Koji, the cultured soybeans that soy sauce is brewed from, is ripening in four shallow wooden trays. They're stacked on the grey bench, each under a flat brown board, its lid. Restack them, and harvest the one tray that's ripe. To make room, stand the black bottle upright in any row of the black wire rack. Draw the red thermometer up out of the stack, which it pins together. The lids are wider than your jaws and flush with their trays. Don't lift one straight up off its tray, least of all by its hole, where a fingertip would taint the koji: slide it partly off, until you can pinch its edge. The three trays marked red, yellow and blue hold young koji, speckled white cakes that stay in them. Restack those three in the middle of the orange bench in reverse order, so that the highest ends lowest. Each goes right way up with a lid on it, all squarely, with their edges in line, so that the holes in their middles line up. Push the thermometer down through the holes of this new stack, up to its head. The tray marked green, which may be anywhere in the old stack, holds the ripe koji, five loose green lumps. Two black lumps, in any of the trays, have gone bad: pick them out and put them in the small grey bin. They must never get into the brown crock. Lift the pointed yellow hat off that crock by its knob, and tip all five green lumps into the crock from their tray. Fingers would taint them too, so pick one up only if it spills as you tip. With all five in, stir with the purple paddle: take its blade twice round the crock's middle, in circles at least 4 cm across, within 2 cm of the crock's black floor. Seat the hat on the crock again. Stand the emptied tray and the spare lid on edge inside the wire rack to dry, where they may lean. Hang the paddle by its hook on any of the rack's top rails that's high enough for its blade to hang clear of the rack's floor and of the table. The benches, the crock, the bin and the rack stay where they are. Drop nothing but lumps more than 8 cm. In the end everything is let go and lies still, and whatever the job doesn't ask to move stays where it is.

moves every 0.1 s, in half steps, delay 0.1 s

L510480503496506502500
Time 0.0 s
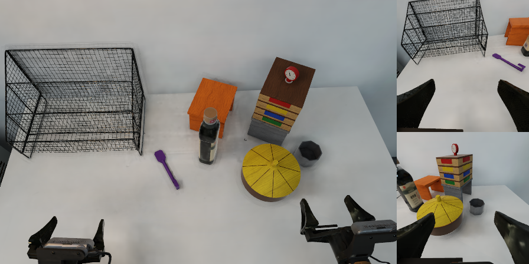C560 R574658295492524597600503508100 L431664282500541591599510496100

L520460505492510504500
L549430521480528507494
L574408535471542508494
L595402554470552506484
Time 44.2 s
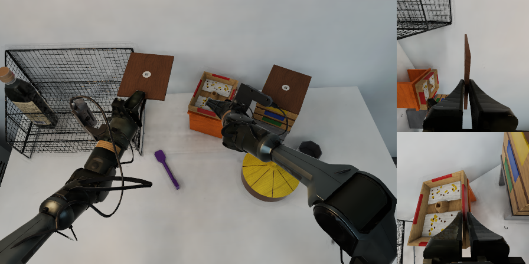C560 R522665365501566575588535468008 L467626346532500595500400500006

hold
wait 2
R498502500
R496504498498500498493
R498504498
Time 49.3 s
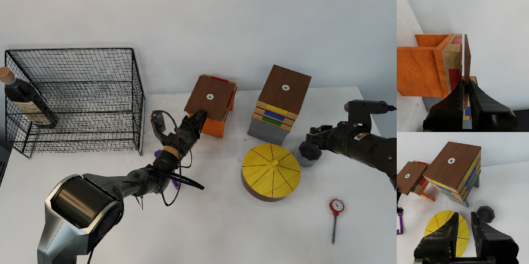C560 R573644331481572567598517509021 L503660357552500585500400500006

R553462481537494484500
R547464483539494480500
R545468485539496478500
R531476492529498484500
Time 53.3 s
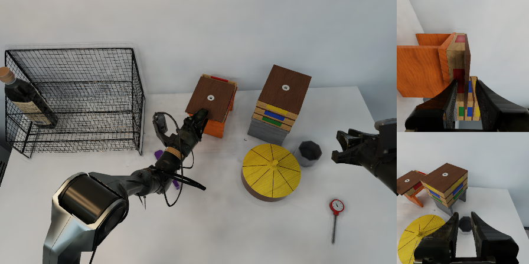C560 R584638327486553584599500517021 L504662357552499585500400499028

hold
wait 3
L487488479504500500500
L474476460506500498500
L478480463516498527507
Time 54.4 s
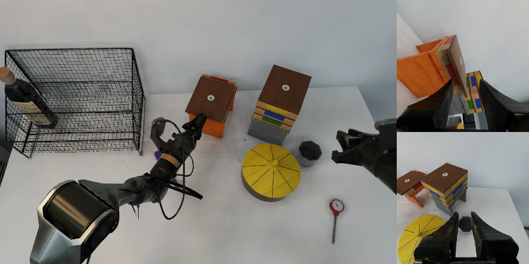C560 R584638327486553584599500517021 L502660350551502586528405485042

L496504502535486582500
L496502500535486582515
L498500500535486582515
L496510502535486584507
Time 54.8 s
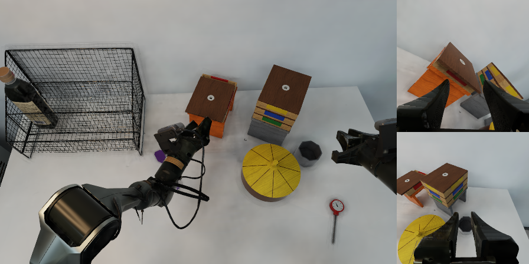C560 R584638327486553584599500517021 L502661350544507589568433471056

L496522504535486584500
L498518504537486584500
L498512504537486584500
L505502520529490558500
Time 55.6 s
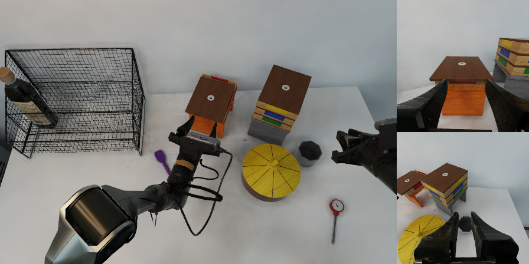C560 R584638327486553584599500517021 L504663351534505594594500466059

L495508510
L495508510
L495508510
L496506508
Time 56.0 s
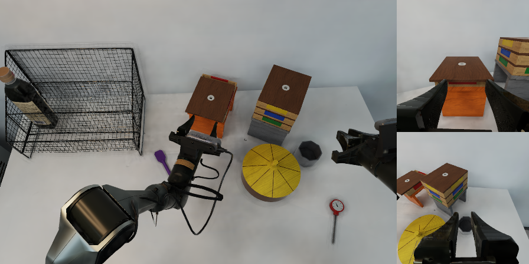C560 R584638327486553584599500517021 L504664352533506594594501466059

L496502506
L496500504
hold
hold
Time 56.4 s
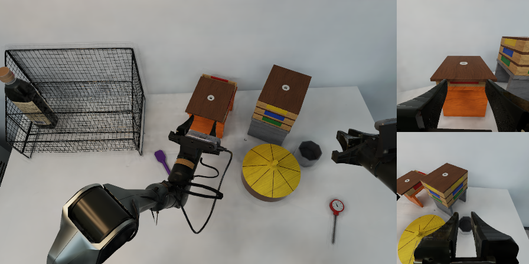C560 R584638327486553584599500517021 L504664353533506594595501467059

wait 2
L504500506
L505498512
L507498516
L509498515
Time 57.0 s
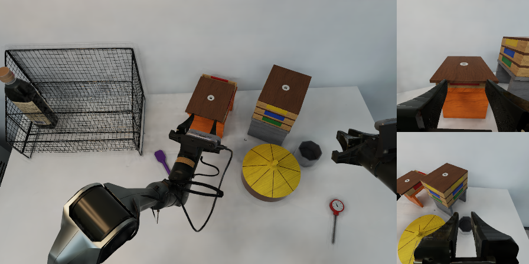C560 R584638327486553584599500517021 L504664354532506594595501468059

L509498515
L509500513
L507500510
L505500508
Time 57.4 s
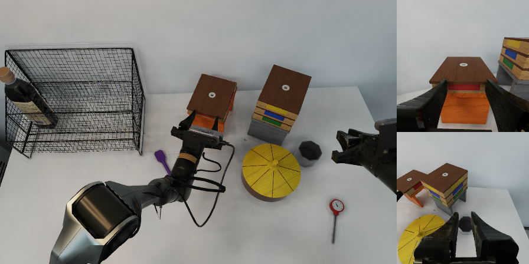C560 R584638327486553584599500517021 L505664356532506595595501468059

L504502506
hold
hold
hold
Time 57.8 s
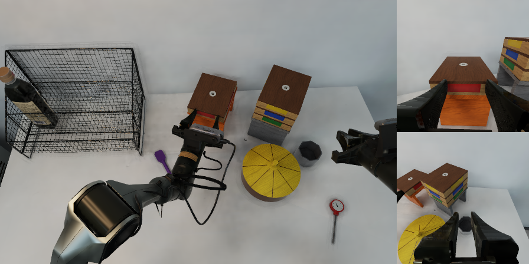C560 R584638327486553584599500517021 L506664357532506595595501468059

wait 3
L493472484506500496500
L484446467512498493500
L483458447495504484512
L488476435476510474512
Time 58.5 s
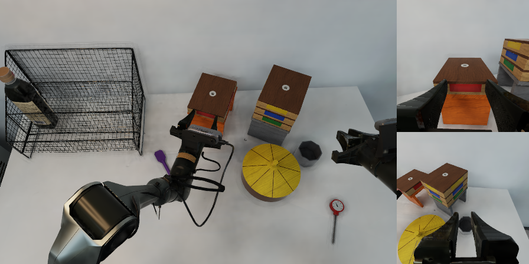C560 R584638327486553584599500517021 L504662355532505595595500468062

L505486444458516459506
L523488459449518453500
L540478472447520449516
L547470479447520449516
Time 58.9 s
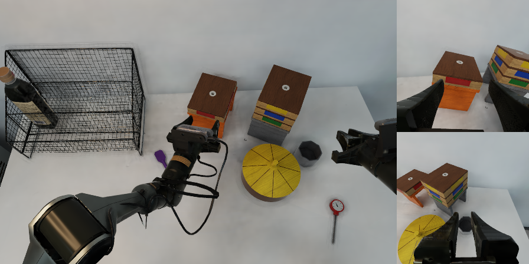C560 R584638327486553584599500517021 L505658348540517590590473465075

L557450489447516447508
L564438496447514447500
L574442509443506452514
L579454519437500456514
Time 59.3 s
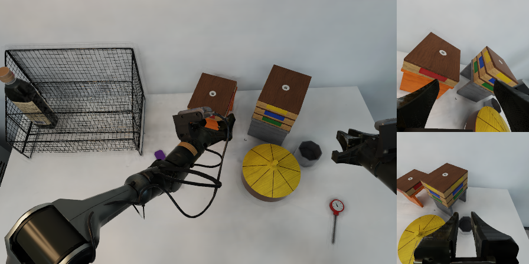C560 R584638327486553584599500517021 L515652347553530579574438474090

L587456523436494460507
L593462524434490462500
L599482516434488468500
L608498507432484468500
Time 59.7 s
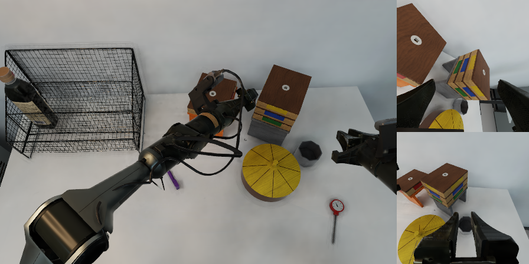C560 R584638327486553584599500517021 L529642354558542569556417503099

L606534499439484476500
L601560492443484482500
L576570501462488492500
L553568511480494499500
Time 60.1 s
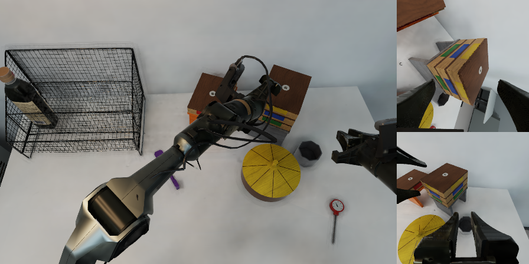C560 R584638327486553584599500517021 L546647356559555559542417536099

L527540510494498500500
L514514503
L508496498
L506486496
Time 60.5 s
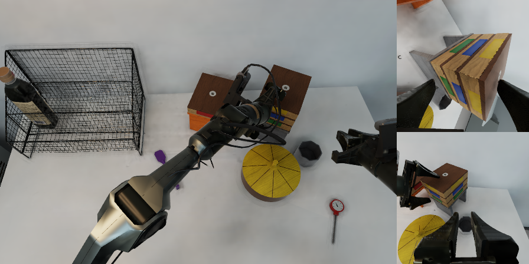C560 R584638327486553584599500517021 L550655357557559557541419542099

L506490496
L504494494
L504494494
L504494496
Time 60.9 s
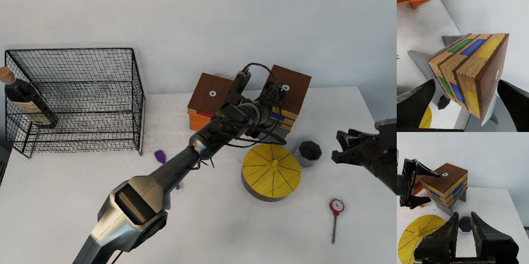C560 R584638327486553584599500517021 L550655357558558557541419542099

L504494496
L502494498
L500494500
L500496500
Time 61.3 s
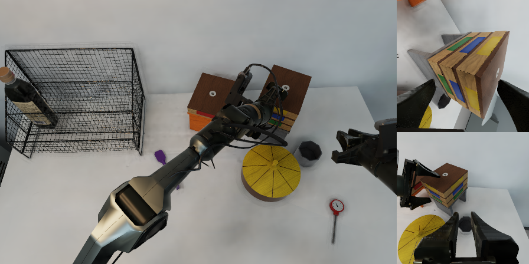C560 R584638327486553584599500517021 L551654357558558557541419541099

L500496500
L500496500
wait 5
L500516500498500504500
L500532500496500506500
L498546498494500508500
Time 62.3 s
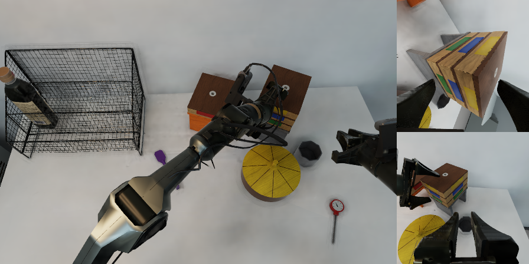C560 R584638327486553584599500517021 L551654357558558557541419541099

L498560496492500507500
L495554486489502509500
L493540478489502509500
L490540467487502511500
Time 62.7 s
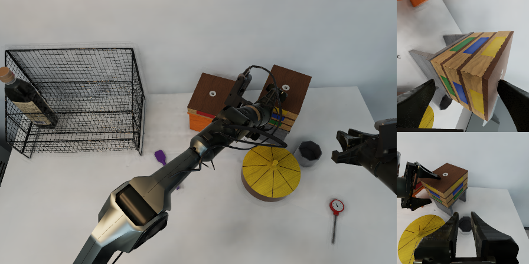C560 R584638327486553584599500517021 L550656357557559557542419542100

L486538459487504513500
L487538457487504513500
L487538457487504513500
L485540457487504513500
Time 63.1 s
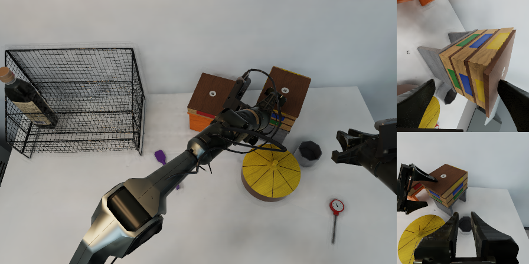C560 R584638327486553584599500517021 L549656352556562555544421543100

L485540457487504513500
L492522473491502509500
L498504492496502504500
L502490504500500500500
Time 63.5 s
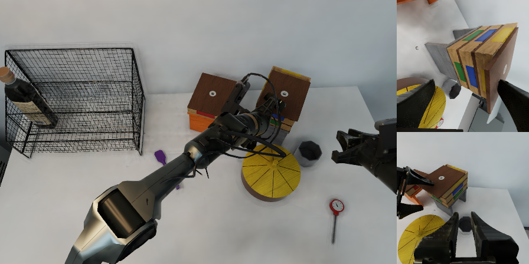C560 R584638327486553584599500517021 L547656348556564553546423544100

L503474510502500498500
L504480508
L502496506
L498512504
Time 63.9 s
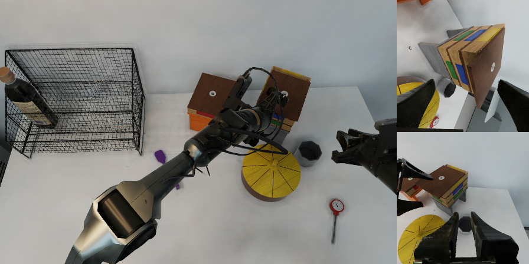C560 R584638327486553584599500517021 L548651349557561554544421542100

L496516502
L498516502
L498518502
L498514502
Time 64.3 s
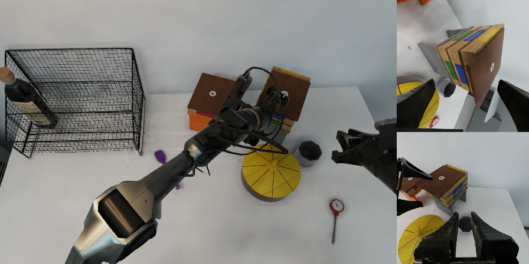C560 R584638327486553584599500517021 L548651349557562554545421543100

L498510502
hold
hold
hold
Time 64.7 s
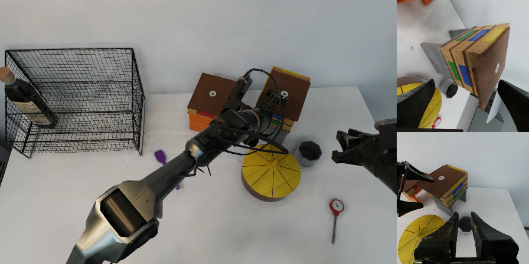C560 R584638327486553584599500517021 L548653349556563553546422543100

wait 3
L502466496513502483487
L504430492526502466487
L505436488531500458481
L503450488529498460486
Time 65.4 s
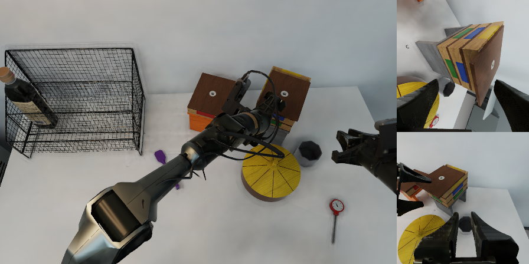C560 R584638327486553584599500517021 L549650348562555556540416538085

L502458494533494460480
L504458502539488458486
L508480506540484462481
L509506511540480468486
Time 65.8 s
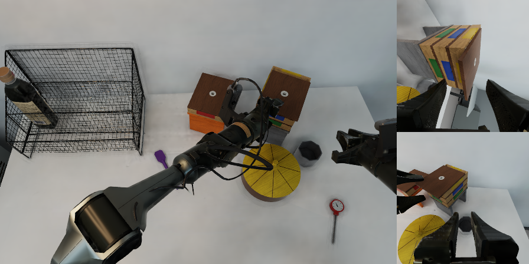C560 R584638327486553584599500517021 L549645348569530566519404522059

L509518511538476472480
L510522507536474474486
L504512502525482484494
L498498498515490491500
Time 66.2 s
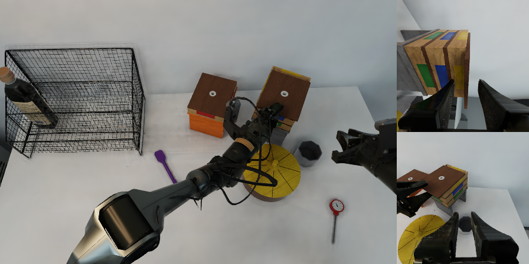C560 R584638327486553584599500517021 L551648350563505578503400504036

L496492498506496496500
L498492498
L498496496
L498496496
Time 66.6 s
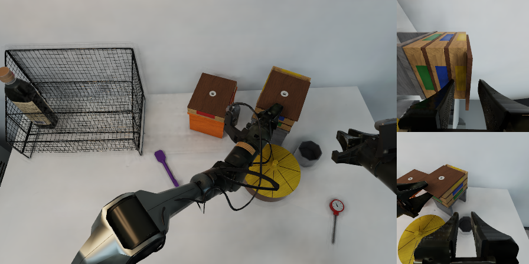C560 R584638327486553584599500517021 L551648350561501579501400500036

L500496496
L500498496
hold
hold
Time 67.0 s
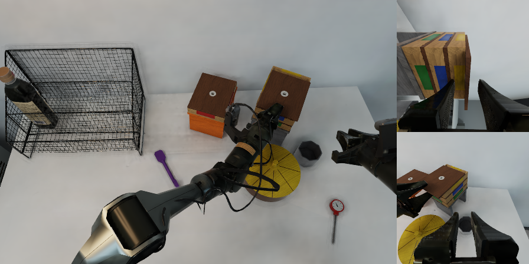C560 R584638327486553584599500517021 L551648350561500580500400499036

hold
hold
hold
L500498500500500500464
L500498500500500500464
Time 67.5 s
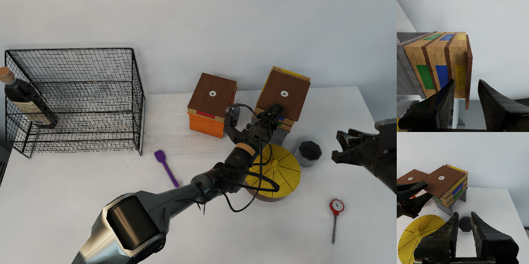C560 R584638327486553584599500517021 L551648350561500580500400500029

L500498500500500500480
hold
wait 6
R500498506498502502500 L491464481500502498496
R499494514496504506500 L482426465502502496496
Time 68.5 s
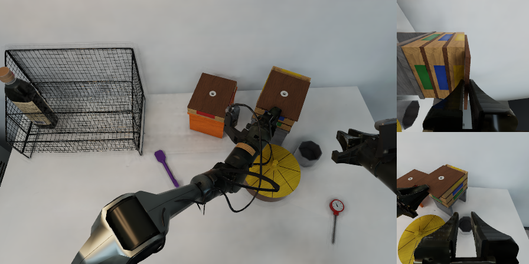C560 R584637327486553584599500516021 L551647350560500580500400499006

R498498528485508513500 L451408479502498496496
R498510538477512517500 L424396501506492494496
R497516546471520520500 L392414523506488494496
R499520550471524520500 L367436540508484496496
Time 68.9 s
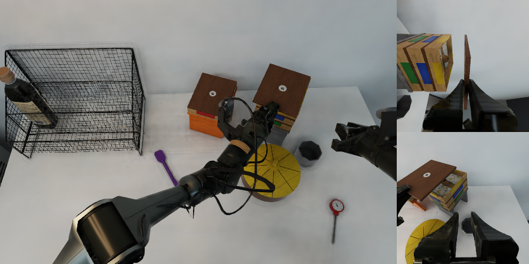C560 R583637331486558580599509511021 L544635346560499580499400499006

R500516558475528518500 L357454537506484496496
R500512562479530517500 L358460529506484498496
R498508568483534513500 L359460515506486496496
R498504572487536511500 L359458509508486496496
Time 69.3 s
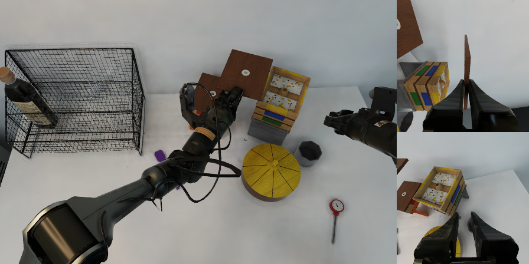C560 R582639342490569572597523491021 L518629353551500586500400499006

R493498578493536512500 L358462497506486496496
R489496581499536510500 L358466491506486496496
R479496583505536510500 L361472479506486496496
R473496586509534511500 L361476471506486496496
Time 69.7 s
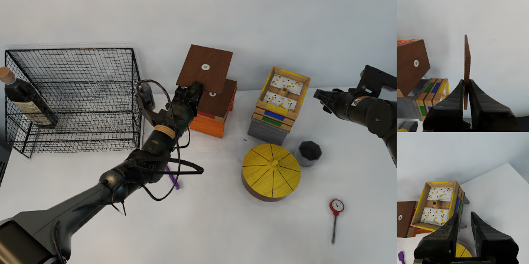C560 R580639353499572570592528472021 L497626352544500590500400500006

R468520570509526509500 L366490464504486498496
R465546552508516504500 L370502460500486498496
R476540529506508500500 L418500471502492498496
R485524515 L463492484
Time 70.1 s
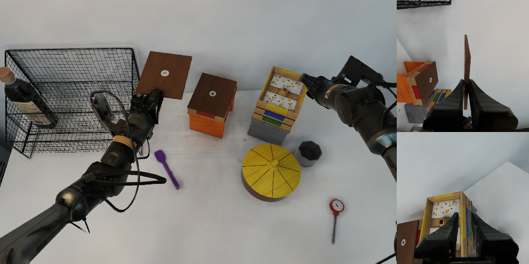C560 R576643363507570572585534459021 L474627347536502593501400502006

R494510506 L492484494506500498496
R494506504 L498480496508500496496
R496506502 L498482498508500496496
R496506502 L498482498506500498496
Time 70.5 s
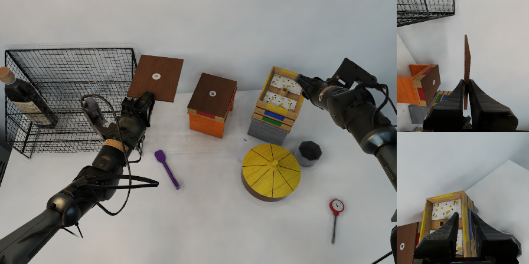C560 R575644364508569572584535458021 L472628346535502594501400502006

R498506502 L498486498
R498506502 L500490498
R498504500 L500496500
hold
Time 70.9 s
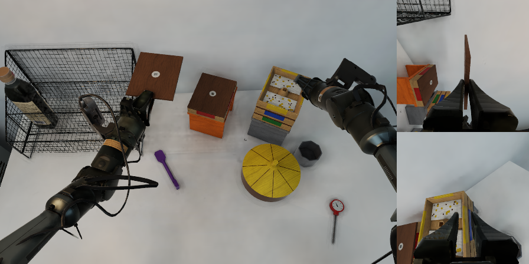C560 R575645364508568573585534459021 L472626346535500594500400500006

hold
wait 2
R494514504
R490528505
R488540507500500502500
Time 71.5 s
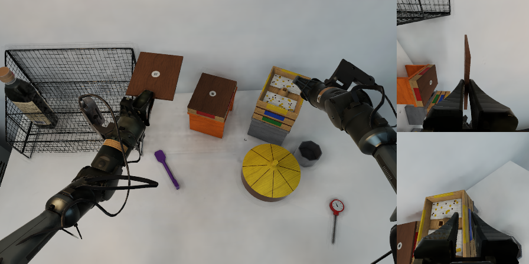C560 R574646364508568573586533460021 L472626346535500594500400500006

R488544507
R492528505
R496512504
hold
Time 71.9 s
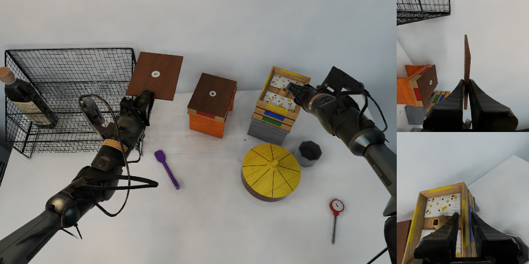C560 R572652365507569572585533460021 L472626346535500594500400500006

hold
hold
R500498500500500502479
R500500500500500500479
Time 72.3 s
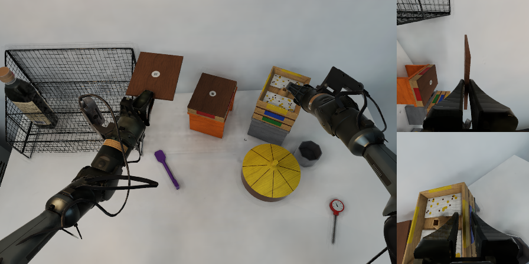C560 R572652365507569572585533460015 L472626346535500594500400500006

R500500500500500500492
R500498500500500500492
R500498500500500500492
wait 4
R502468500504500500492
R504436500508502500492
R484434503504500500492
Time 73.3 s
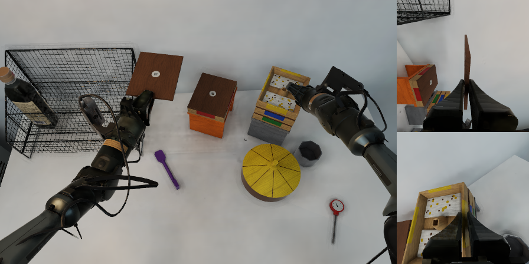C560 R572652365507569572586533460009 L472626346535500594500400500006

R462434506500498502492
R419452511500494502492
R387476517500492504492
R368496522500492504492
